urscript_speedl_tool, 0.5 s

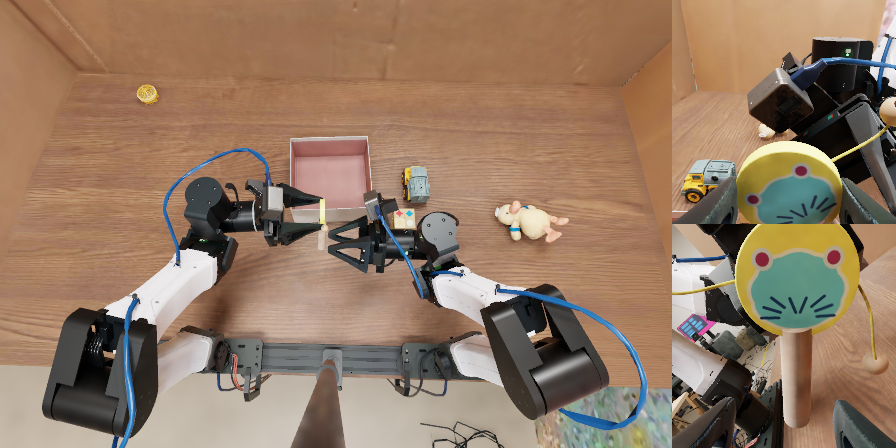R 5 637 183, -100 1 1, 1 66 75, 48. L -27 596 225, 100 1 5, 5 -2 -100, 48. Camera 843, 1 95 32, 100 -1 0

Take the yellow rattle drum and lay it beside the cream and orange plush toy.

speedl(in_tool([-0.001, -0.001, 0.026, -0.01, 0.00, -0.01]), a=5) # right
rq_move(126) # right
speedl(in_tool([0.000, 0.000, 0.000, 0.00, 0.00, 0.00]), a=5) # left
rq_move(239) # left
